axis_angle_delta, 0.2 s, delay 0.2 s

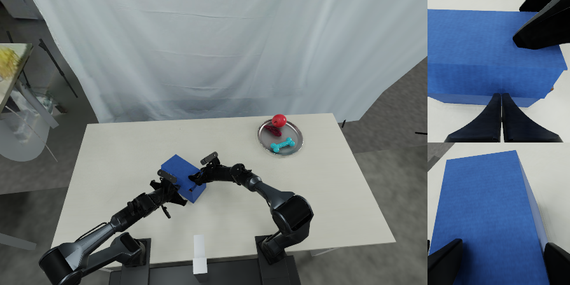R 282 24 166, 30 73 -61, 65 -63 -44, 73. L 216 107 173, 57 -37 -74, -54 -84 0, 0. Camera -149 -11 1054, 56 -4 -83, -3 -100 3

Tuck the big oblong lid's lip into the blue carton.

right position: 0.2 -0.2 0.5; rotation: -0.45 -0.75 0.47 1.2; gripper: 7.2
left position: -0.5 1.1 0.6; rotation: 0.56 0.82 -0.10 15.8
